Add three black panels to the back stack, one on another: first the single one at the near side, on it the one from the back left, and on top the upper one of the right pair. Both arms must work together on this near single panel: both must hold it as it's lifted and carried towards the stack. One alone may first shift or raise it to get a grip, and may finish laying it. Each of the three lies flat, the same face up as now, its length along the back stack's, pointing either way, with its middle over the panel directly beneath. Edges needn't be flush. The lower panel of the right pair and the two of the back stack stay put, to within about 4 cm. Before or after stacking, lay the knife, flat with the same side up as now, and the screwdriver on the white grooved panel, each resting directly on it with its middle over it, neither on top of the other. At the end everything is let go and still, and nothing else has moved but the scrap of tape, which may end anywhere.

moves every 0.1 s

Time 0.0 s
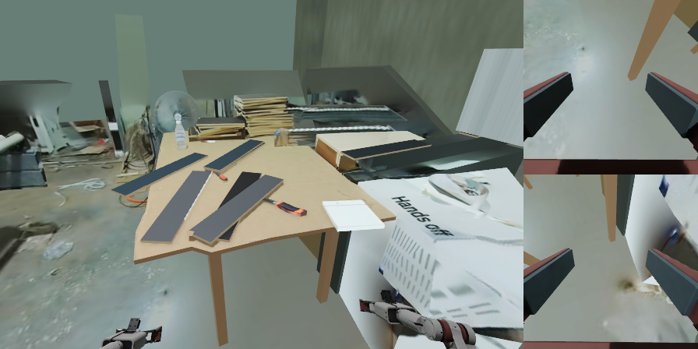C526 R598704399498568574600503499078e603662254 L403717385502569572600500497079e395664238 E499529

B500500499 E440628
R499497503 L497500498 E440628
R499497502 L497499498 E476586
R499498501 E498525
R499498501
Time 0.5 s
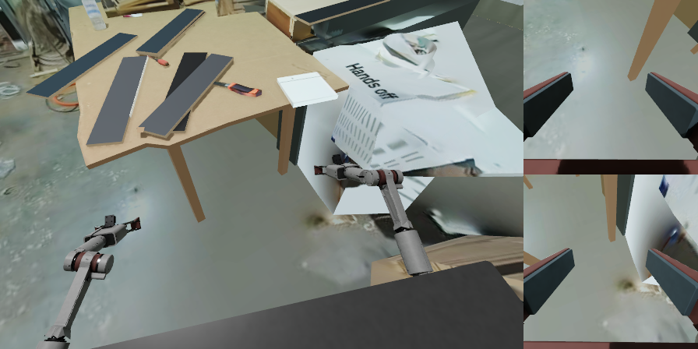C551 R562696419483568572598503520078e598654277 L375709363487569571598500519079e398656220 E488552

R498498502
hold
L519494511501503498500e503500508
L572473538503513494500e510501527
L636440564507527490500e519499552
L596453545507519493500e514498536
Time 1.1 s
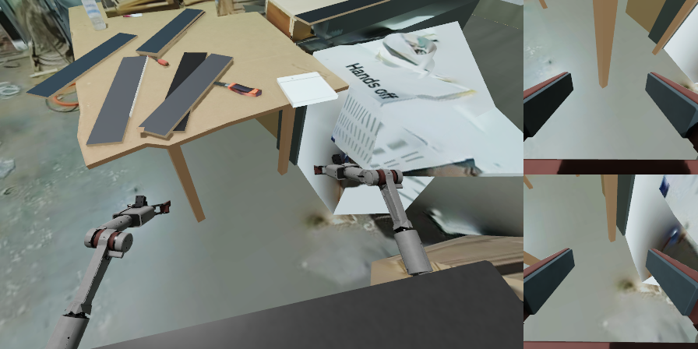C551 R562696419483568572598503520078e598654278 L409695379510565575599490495079e402656232 E488552

L619431540509524492500e518494545
L591450525505519495500e513495534
L629411525512528494500e520488550
L594439512508521497500e514491534
L621407502513528497500e520484547
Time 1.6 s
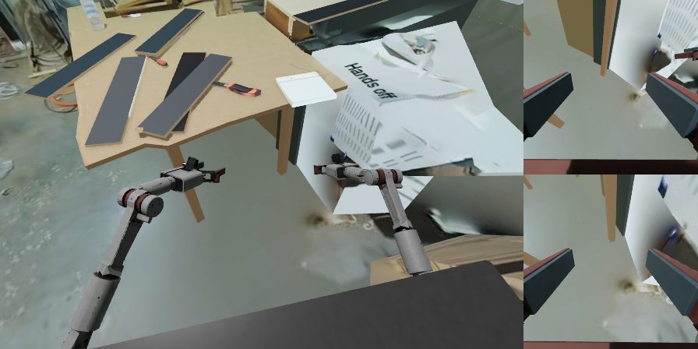C551 R561696419483568572598503521078e598654278 L466660390548552571587486452079e411651252 E488552

L586439494509522499500e514488532
L600417482513526498500e518482539
L613413463515531501500e521478543
L586426468513524500500e517480534
L531473486505509501500e507491514
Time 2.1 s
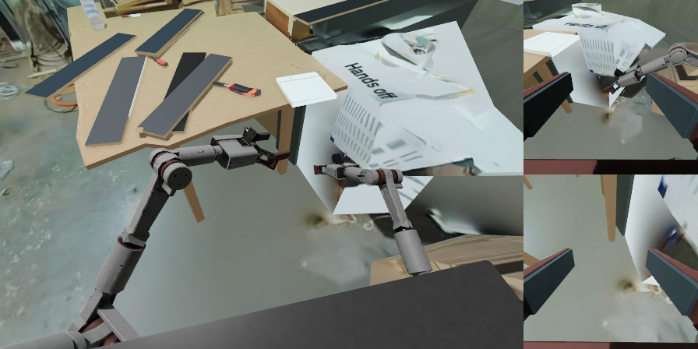C551 R562696419483568572598503521078e598654278 L513623377576538553557500418079e419643270 E488552

L505495498
hold
hold
hold
R498495503500499500500e503499504
R492481512502497501500e509496515
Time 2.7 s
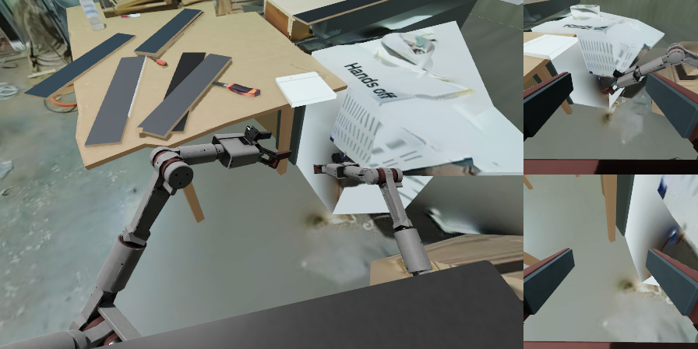C551 R561694420482567572598503522078e599653281 L513622377576538553557501418079e419642270 E488552

R486462524504493501500e518490530
R483446531504490501500e526483544
R484434534504489500500e533475554
R489428532504488498500e539466558
R497427528503488497500e544458558
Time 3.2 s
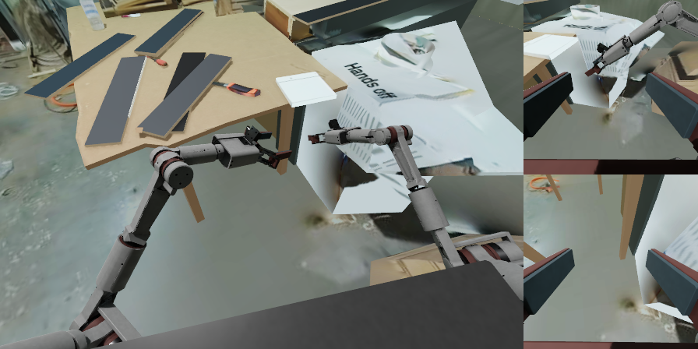C551 R552664435467563570591503541078e615641303 L513622377576538553557501418079e419642270 E488552

R508430522501489495500e547449554
R521434516499491494500e549444547
R531439510498493495500e549441537
R540445505497495495500e547442527
R545453500495498495500e542446517
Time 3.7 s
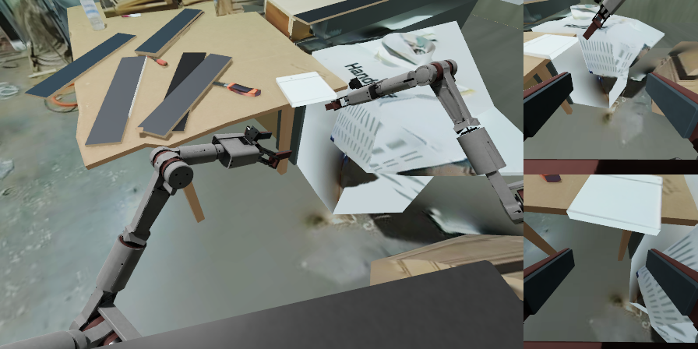C551 R564633439462569561584498554078e639613323 L513622377576538553557501418079e419642270 E488552

R544459497495499497500e537452509
R539467495496500498500e531461503
R532475495497501499500e523472499
R519486496e513484499
R508494499e505494500
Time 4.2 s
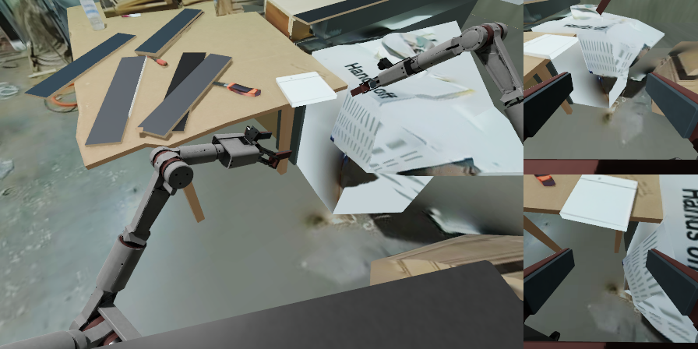C551 R579621436463574557584500554078e652597325 L513622377576538553557501418079e419642270 E488552

R502499500
hold
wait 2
Re507488501
Re510478498
R502499501e508474496
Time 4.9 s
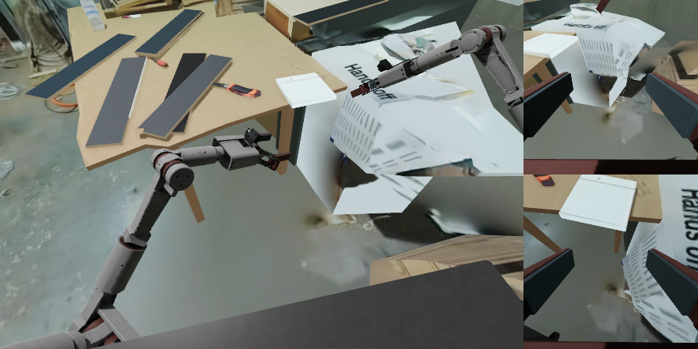C552 R584623434464574557584499554078e658596321 L518626375576538552556501417079e423644268 E488552

Re507471495
Re508470495
R501503499e508470494 L500502500
R501505499e508471494 L500505500
R501508499e507472495 L500507500
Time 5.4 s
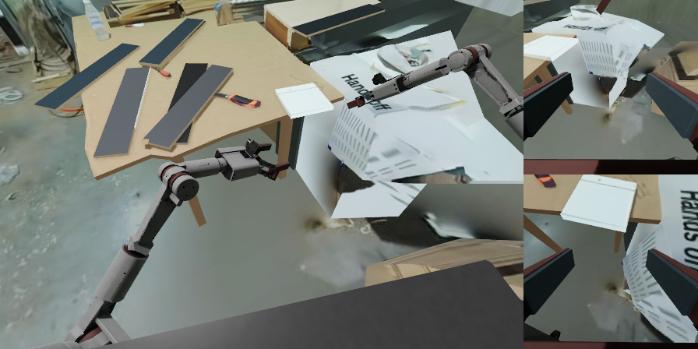C551 R583631431464574557585500553078e660592316 L517632373576538552556501417079e420643262 E488552

R501508499e505473495 L500508499
R501509499e505474496 L499508499
R500509499e504474497 L499509500
R500509499e503474497 L500509500
R501509500e502480498 L500509499
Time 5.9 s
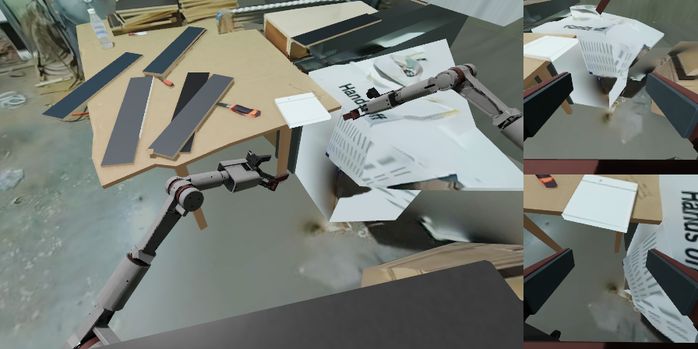C551 R583639431465574557585500553078e660589313 L517641373577538551555501416079e417643259 E488552

R501509500 L499509499
R500509500 L499510500
R500510500 L500510500
R500508500 L500507500
R500505500 L500505500
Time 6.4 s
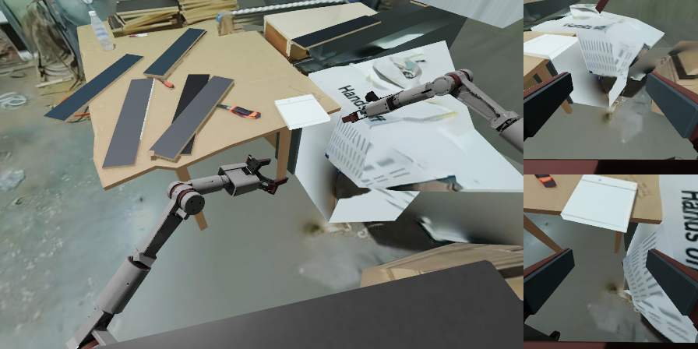C551 R578648429463574557584500555078e659595313 L513650370576538553557501418079e415649252 E488552

R500502500 L500503500
hold
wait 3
B504503502
B508506504
B512509504
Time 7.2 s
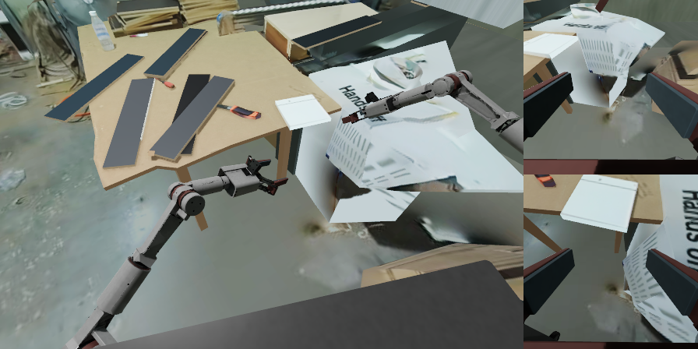C551 R577648430463574557584500555078e658595314 L512651370576538553557501418079e415649252 E488552

B515511506
B516512506
B516512506
B516512507
B516512507
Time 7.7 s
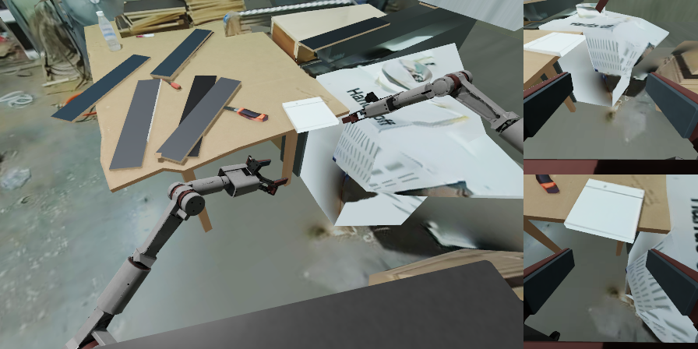C552 R581644432464574557584500554078e661590316 L516646374576538553557501418079e417644256 E488552

B516512507
B516512507
B516512506
B516512506
B516512506
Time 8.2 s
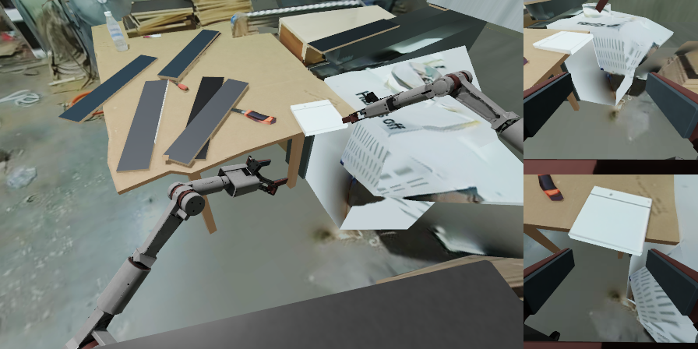C551 R584647435464574557584500554078e664593318 L519650376576538553557501418079e420647258 E488552

B515512506
B515512507
B515512507
B516511507
B516511506
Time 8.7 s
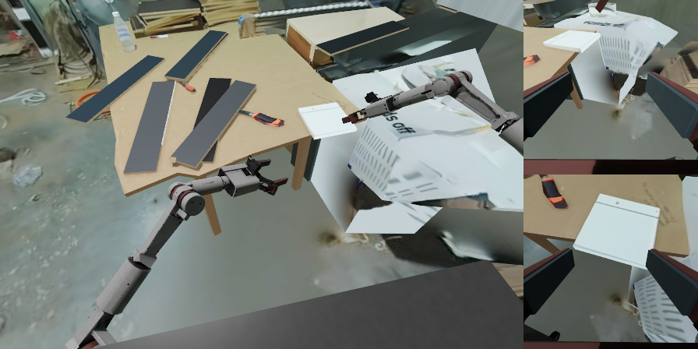C552 R581647435464574557584500554078e660593318 L515650376576538552556501417079e416647259 E488552

B516511506
B516512506
B516512507
B516512507
B516512507
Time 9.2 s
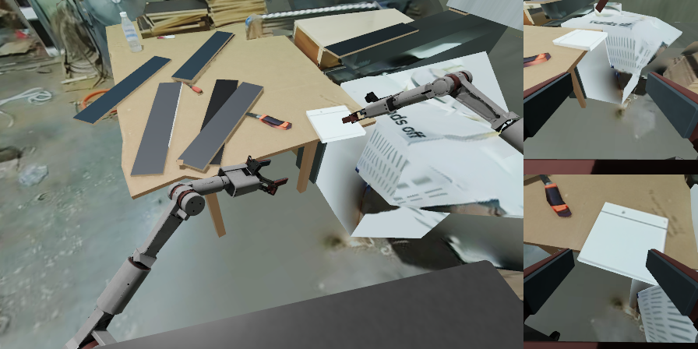C551 R580644434464574557584500554078e660590318 L515647375576538553557501418079e416644258 E488552

B516512507
B516512506
B516512506
B516512506
B516512506
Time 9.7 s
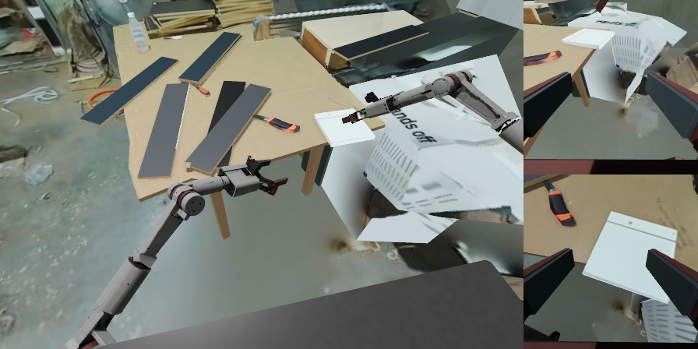C551 R582649434464574557584500554078e662595318 L517652375576538553557501418079e418649258 E488552

B516512507
B516512507
B516512507
B516512506
B516512506
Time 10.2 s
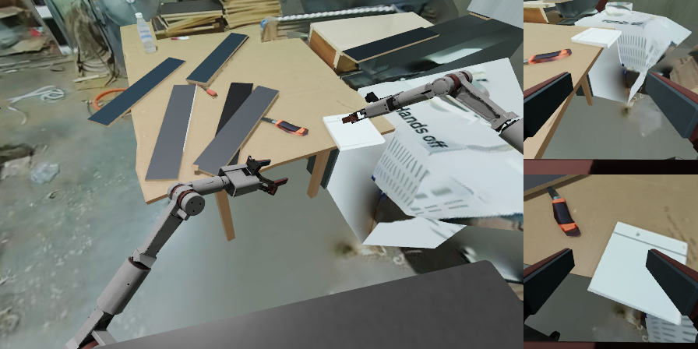C551 R579643433464574557584500554078e658589317 L513646375576538552556501417079e414643257 E488552

B516512506
B516512506
B516511507
B516511507
B515511507
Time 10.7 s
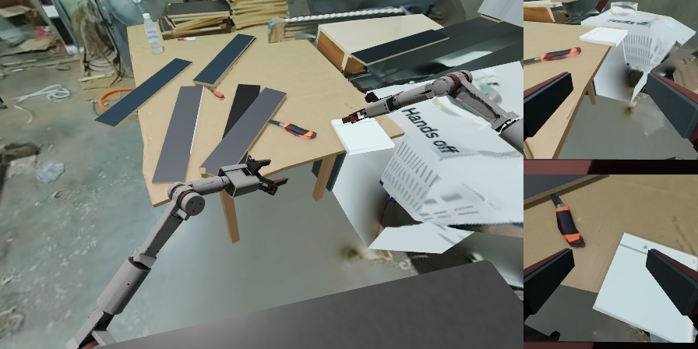C551 R579647434464574557584500554078e659593318 L514649376576538552557501418079e415647258 E488552

B515512507
B515512506
B516512506
B516512506
B516512507
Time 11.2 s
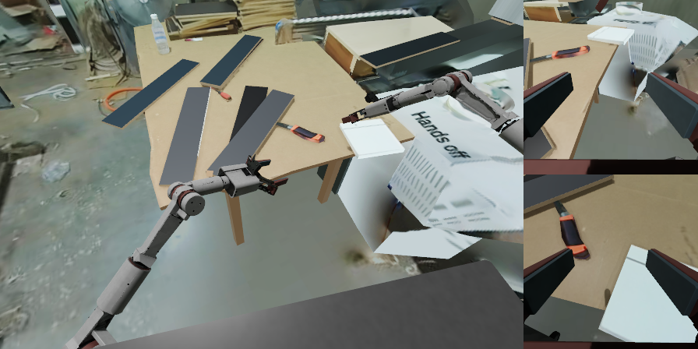C551 R581645433464574557584500554078e660591316 L515648375576538552556501417079e416645258 E488552

B516512507
B516512507
B516512507
B516512506
B516512506
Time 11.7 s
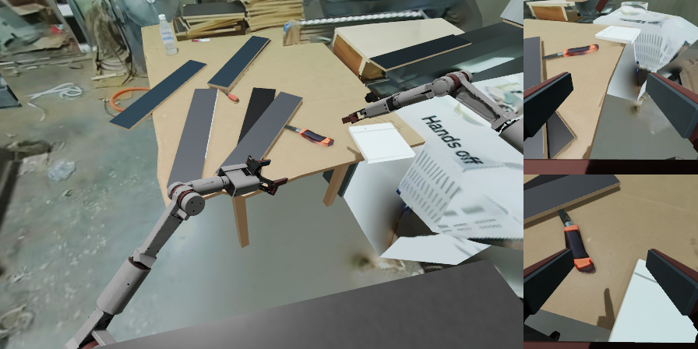C551 R586647431464574557585500553078e665593314 L520650373576538552556501417079e421648256 E488552

B516511506
B516511506
B516511507
B516512507
B516512507
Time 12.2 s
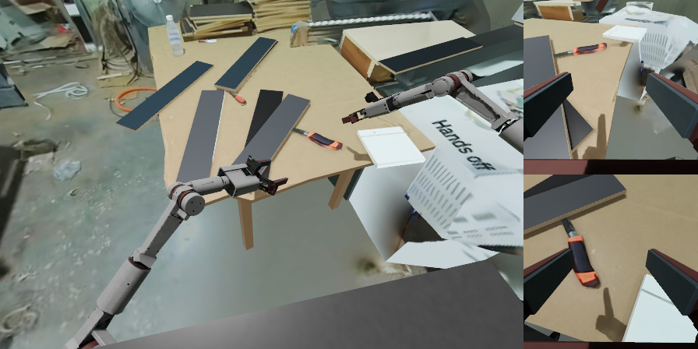C551 R584646433464574557584500554078e664592317 L518649374576538553557501418079e420647257 E488552

B516512506
B516512506
B516512506
B516512506
B516512507
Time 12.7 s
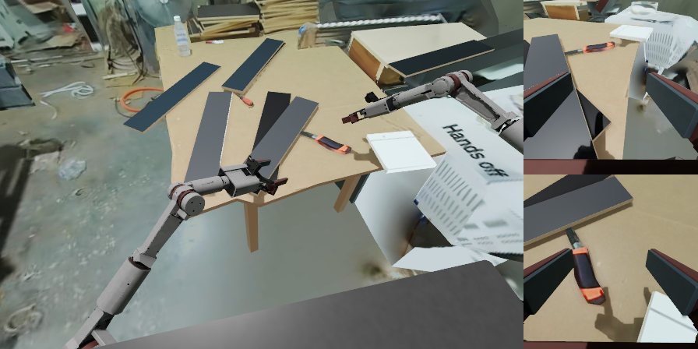C552 R577648432463574557584500555078e658594316 L512651373576538553557501418079e414648255 E488552

B516512507
B516512506
B516512506
B516511507
B516511507
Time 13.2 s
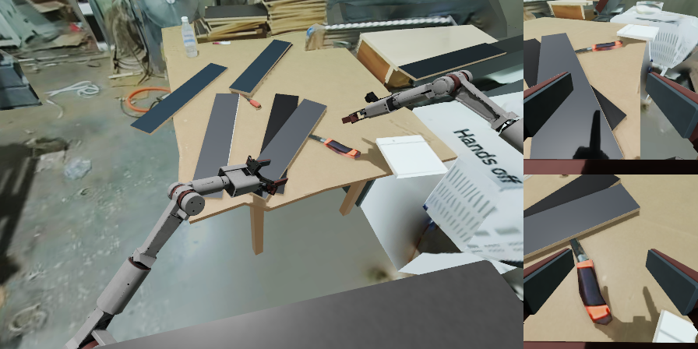C551 R583646432464574557584500554078e663592315 L518648373576538552556501417079e419646256 E488552

B516511507
B516512507
B516512506
B516512506
B516512506
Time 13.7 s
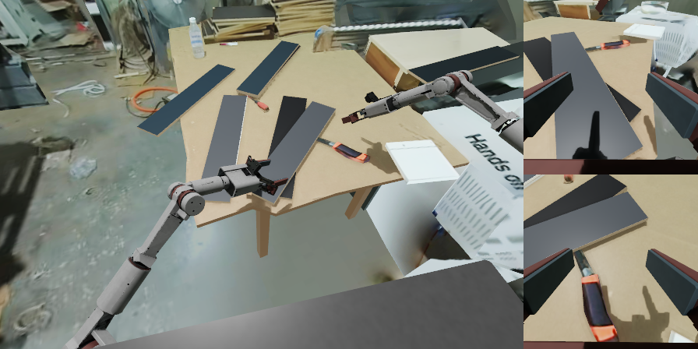C552 R579649435463574557583500555078e660595319 L514652375575538553558501418079e417649256 E488552

B516512507
B516512507
B516512507
B516512507
B516511506
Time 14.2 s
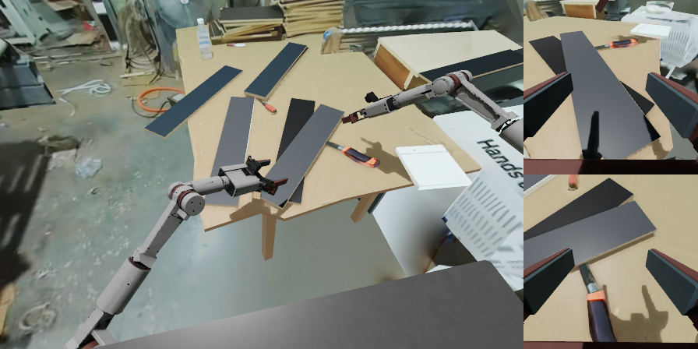C551 R580648430464574557584500554078e659594314 L514651372576538552556501417079e415648255 E488552

B516511506
B516511506
B516512506
B516512507
B516512507
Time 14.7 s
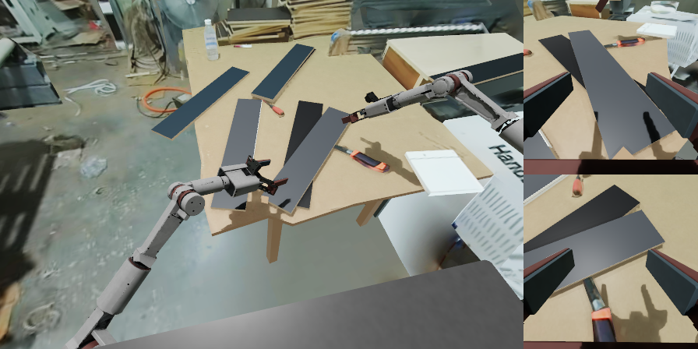C552 R580645431464574557584500554078e660591315 L514647372576538553557501418079e416645254 E488552

B516512507
B516512506
B516512506
B516511506
B516511507
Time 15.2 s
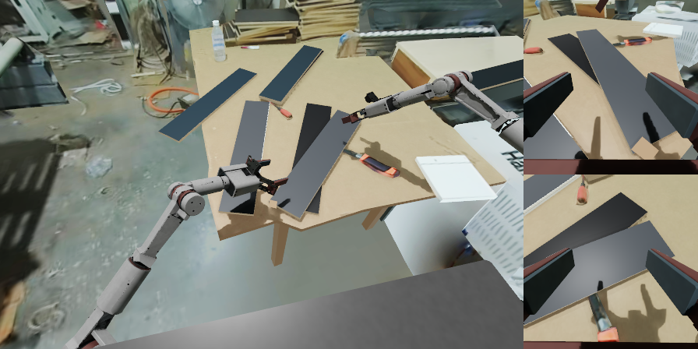C551 R575646435463574557584500554078e655592319 L510649376576538553557501418079e412646258 E488552

B516511507
B516512507
B516512506
B516512506
B516512506
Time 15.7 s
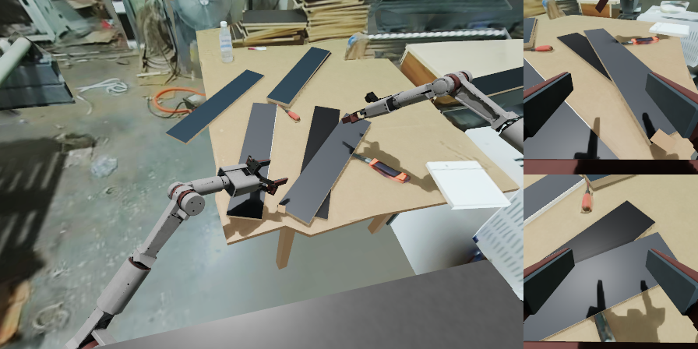C552 R577649436463574557584500554078e657595319 L511651377576538553557501418079e413649259 E488552

B516512507
B516511507
B516511507
B516511507
B516512506
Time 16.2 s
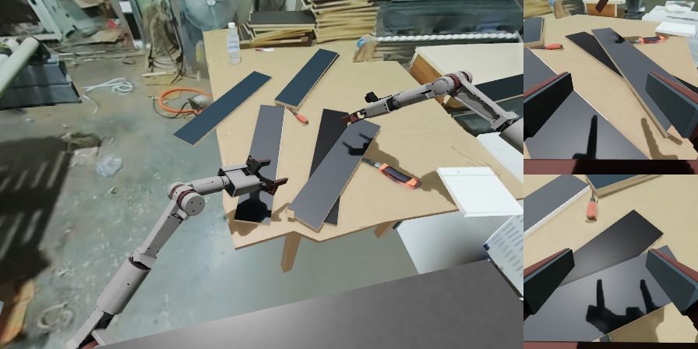C551 R579649433464574557584500554078e659595316 L513652374576538553557501418079e415649257 E488552

B516512506
B517512506
B517512506
B517512507
B516512507
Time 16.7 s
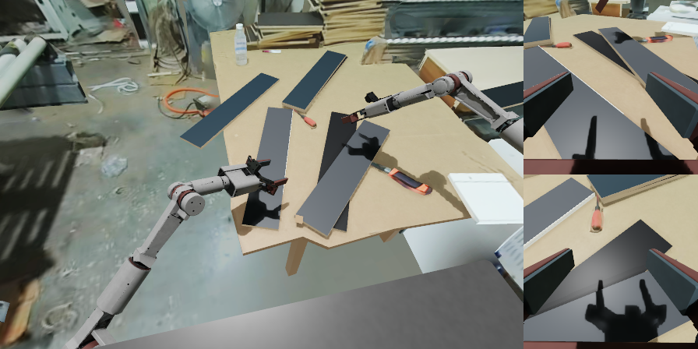C551 R577646434463574557584500555078e658593318 L512649375575538553557501418079e414647257 E488552

B516511507
B516511507
B516511506
B516512506
B516512506
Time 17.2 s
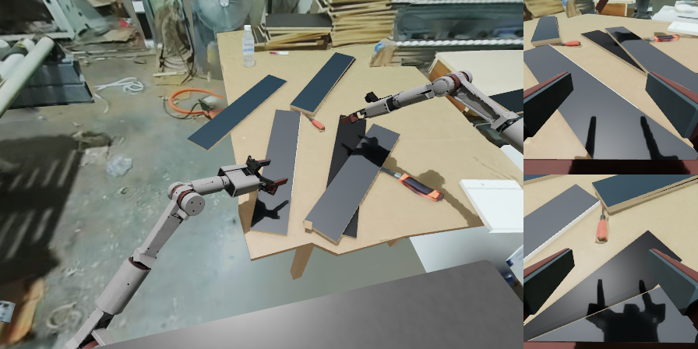C552 R579648432463574556583500555078e660594317 L514650372575538553558501418079e417648254 E488552

B516512507
B516512507
B516511507
B516511507
B516511506
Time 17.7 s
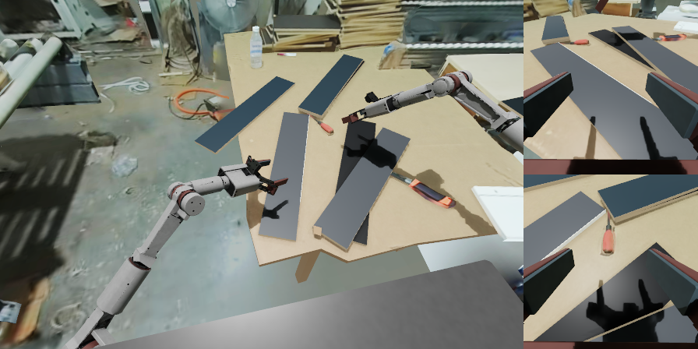C552 R575643432464574557584500554078e654589314 L509646373576538552556501417079e410643256 E488552

B516512506
B516512506
B512509505
B508506503
B505503502
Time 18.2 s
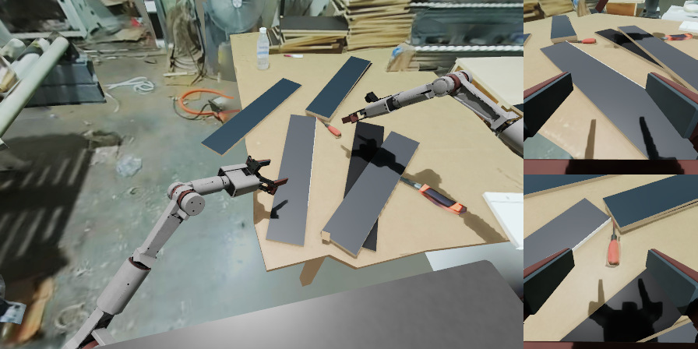C551 R580649433463574557584500555078e660595317 L515652374576538553557501418079e417649256 E488552

hold
hold
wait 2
R496502503501499501500e497505500
R489509510505498504500e492519496
R486520516509498507500e488534488
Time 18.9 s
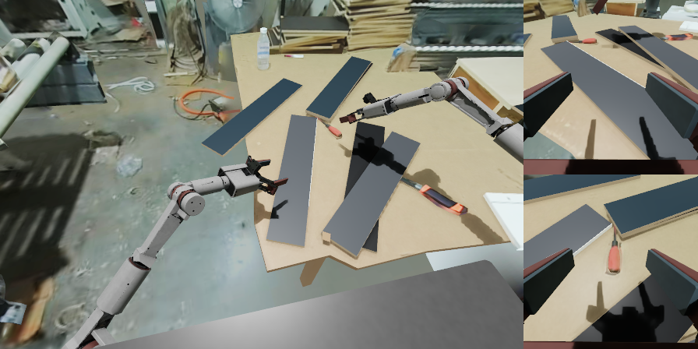C551 R578651437459568560583500556078e659600315 L515652374576538553557501418079e417649256 E488552

R491529516511500508500e486542481
R500532511509502507500e488540478
R505524505505502504500e492527483
R503511501502502502500e497511492
R500503500
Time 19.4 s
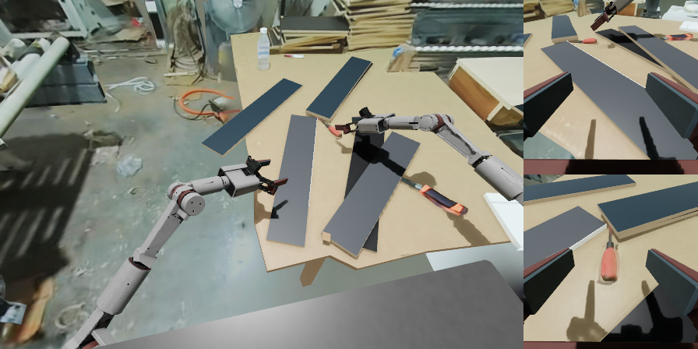C551 R578662441456558569584500554078e654614308 L515652374576538553557501418079e417649256 E488552

hold
hold
hold
R496501502500502500476
R493503504500505500476
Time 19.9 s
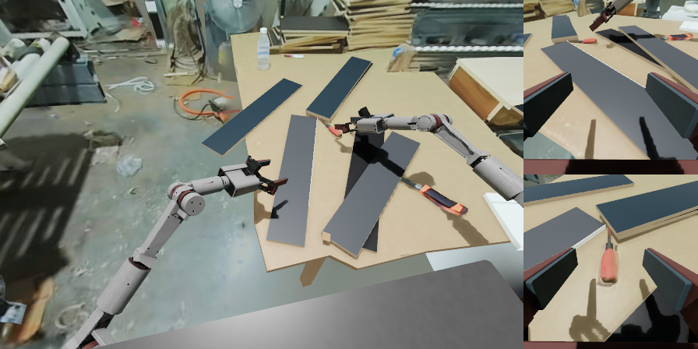C551 R577663442458558570586500551065e653615309 L515652374576538553557501418079e417649256 E488552

R493508504500504500482
R494511505
R496513505
R496513505
R496513505
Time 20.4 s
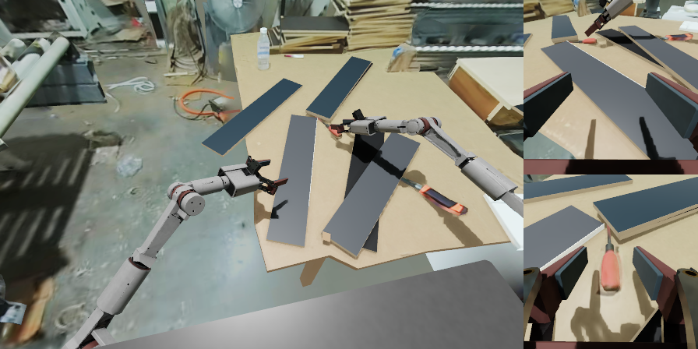C551 R575667445460557572587500549053e650617311 L515652374576538553557501418079e417649256 E488552

R496513504
R498513502
R499514500
R500509500
R500505500
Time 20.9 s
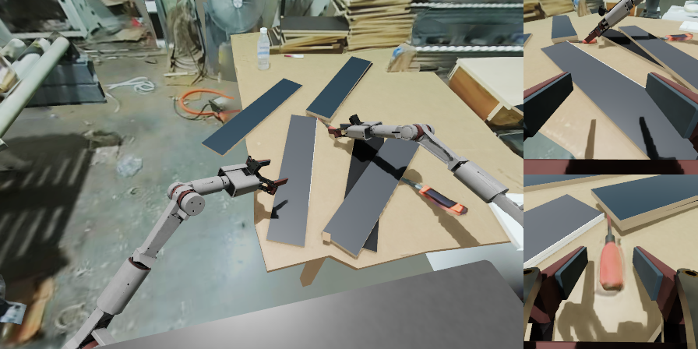C551 R574673446460557571587500549053e647619311 L515652374576538553557501418079e417649256 E488552

R500504500
R500503499500500500460e497504498
R499501499500500500460e497504498
R499500500500500500460
R500499500500500500473
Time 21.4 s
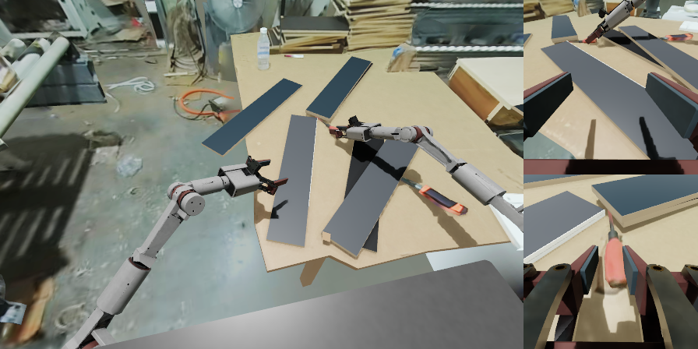C551 R574675446459557571587500550028e646620310 L515652374576538553557501418079e417649256 E488552

R500499500500500500473
R500500500500500500473
R497499495
R494499490
R493499488
R493500488
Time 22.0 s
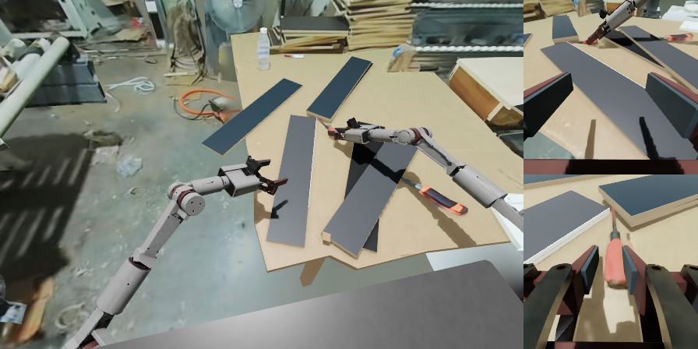C551 R571675442460557572587500549027e647621309 L515652374576538553557501418079e417649256 E488552

R492500487
R492500487
R495500492
R497499495
R497498495
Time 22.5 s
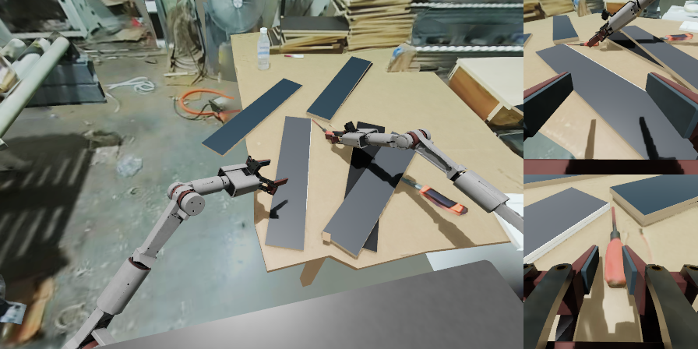C551 R568675437459557571587500549027e648621307 L515652374576538553557501418079e417649256 E488552

R498496497
R499494499
R500490500
R501486501
R501485501
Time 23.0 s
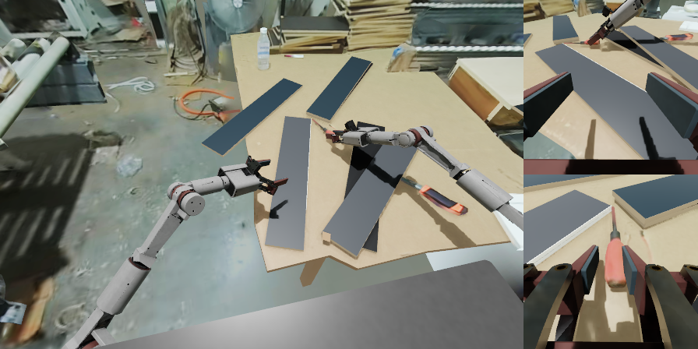C551 R568671436459558571587500550027e650621306 L515652374576538553557501418079e417649256 E488552

R501484502
R501487502
R501487502
R501486501
R501484501
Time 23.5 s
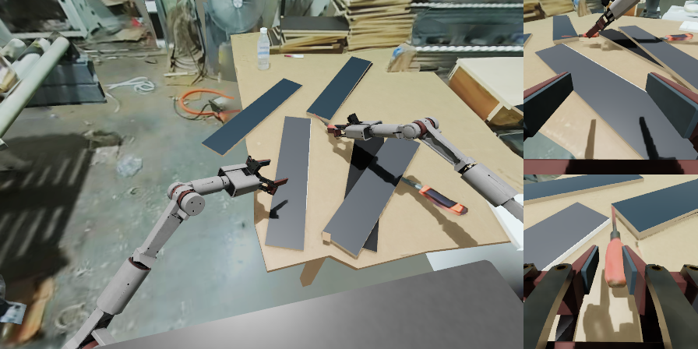C551 R569665436459558571587500550027e651619307 L515652374576538553557501418079e417649256 E488552

R501484502
R500487502
R500493501
R500498500
hold
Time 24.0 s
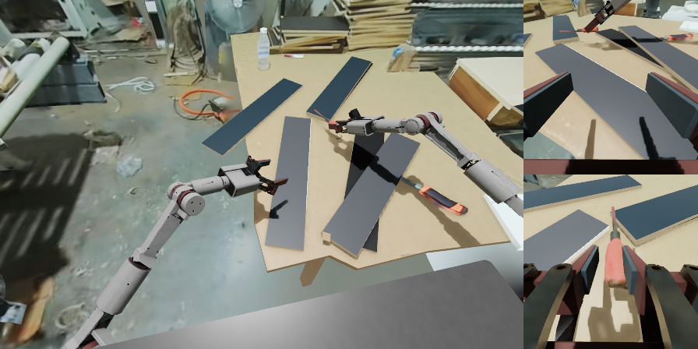C551 R569661437459558571587500550027e651617308 L515652374576538553557501418079e417649256 E488552

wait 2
R507499498500501501490e505499496
R524498492501503505490e518497482
R547494484502506509490e534492464
R570490475503509511490e547484448
R586480468504512512490e555471437
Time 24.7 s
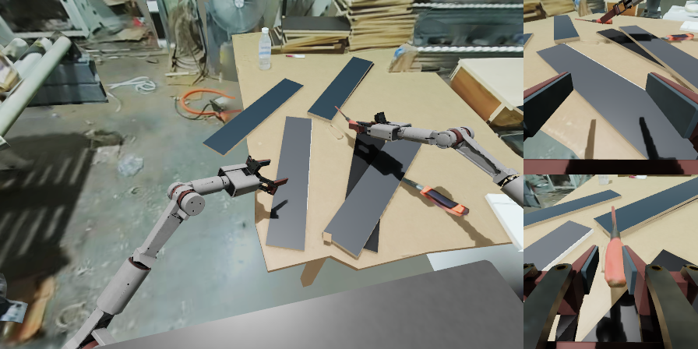C551 R590655430459548578591511541027e666611291 L515652374576538553557501418079e417649256 E488552

R594469462505513512490e556457431
R593456460507513510490e551443431
R587446460507513508490e544430437
R573441462507511506490e533423447
R557441468506509504490e523422459
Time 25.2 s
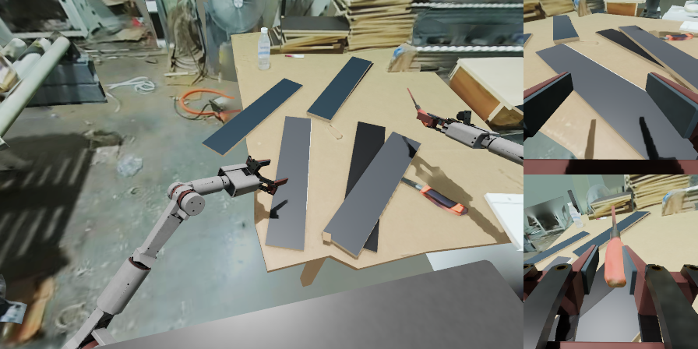C551 R632628411471530591594525522027e688581261 L515652374576538553557501418079e417649256 E488552

R540449475505507503490e513430472
R527456484505505501490e506446482
R514478490502503500490e502466492
R505493495e500486497
hold
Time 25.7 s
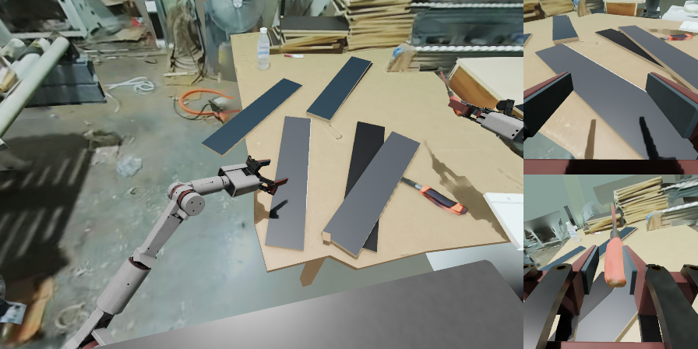C551 R641613405476524594595526518027e692560253 L515652374576538553557501418079e417649256 E488552

hold
hold
hold
R507507498499501500490e500497500
R527527491496505499490e500490498
R553551479493508496490e500481497
